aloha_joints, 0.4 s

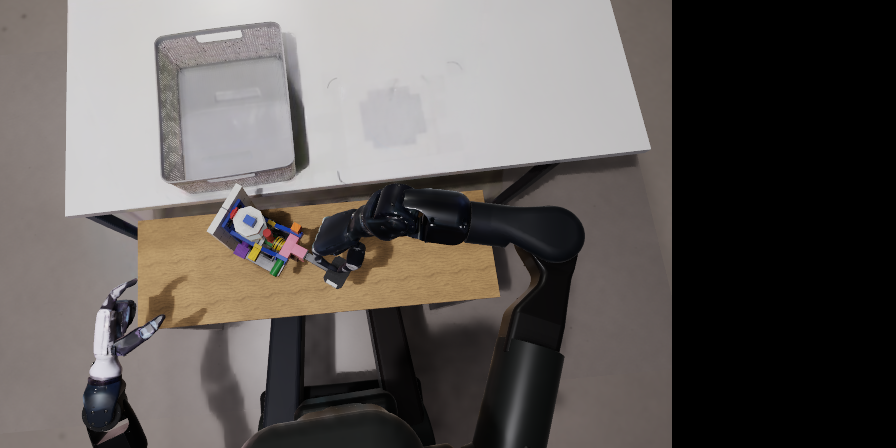R joints -81 -40 75 -11 19 8 44, 322 -40 154, -75 19 -63, 41 88 -23, 0, tips -53 97 156, -57 123 167, -48 91 112, -66 101 104, -85 106 97. L joints 12 28 22 -16 -26 -6 -24, 322 307 183, 40 -91 8, 85 40 34, 69, tips -5 80 163, -6 167 169, 13 109 112, 26 107 111, 47 108 113. Camera 208 -24 1061, 22 -3 -97, -16 -99 -1
[0.208, 0.485, 0.389, -0.286, -0.453, -0.101, -0.413, 0.74, -0.005, 0.080, 0.163, -0.006, 0.167, 0.169, 0.013, 0.109, 0.112, 0.026, 0.107, 0.111, 0.047, 0.108, 0.113, -1.406, -0.698, 1.314, -0.186, 0.325, 0.141, 0.762, 0.00, -0.053, 0.097, 0.156, -0.057, 0.123, 0.167, -0.048, 0.091, 0.112, -0.066, 0.101, 0.104, -0.085, 0.106, 0.097]

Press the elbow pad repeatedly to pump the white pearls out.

[0.208, 0.485, 0.389, -0.286, -0.453, -0.101, -0.413, 0.77, -0.005, 0.080, 0.163, -0.006, 0.166, 0.169, 0.013, 0.109, 0.112, 0.026, 0.107, 0.111, 0.047, 0.108, 0.113, -1.361, -0.702, 1.337, -0.195, 0.284, 0.124, 0.727, 0.00, -0.053, 0.097, 0.157, -0.057, 0.123, 0.167, -0.048, 0.091, 0.112, -0.066, 0.101, 0.104, -0.085, 0.106, 0.097]
